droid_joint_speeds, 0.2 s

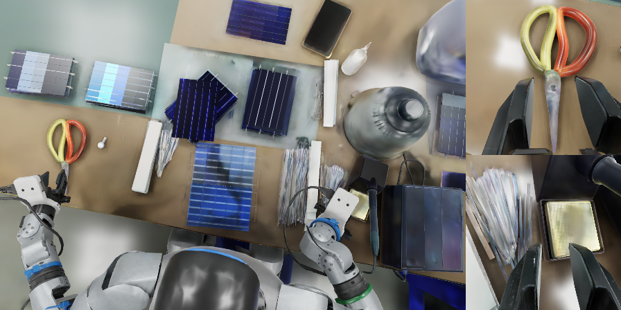R joints 10 -51 17 -42 82 30 -80, 186 -262 47, 52 -47 -71, -37 -88 31, 22. L joints 44 45 43 3 -52 17 -23, 133 442 57, 79 27 -55, 33 -94 0, 34. Camera 141 1 864, 15 3 -99, 19 -98 0

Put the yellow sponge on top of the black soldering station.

[0.00, 0.00, 0.00, 0.00, 0.00, 0.00, 0.00, 0.73, -0.01, 0.01, -0.01, 0.02, 0.00, -0.01, 0.00, 0.58]
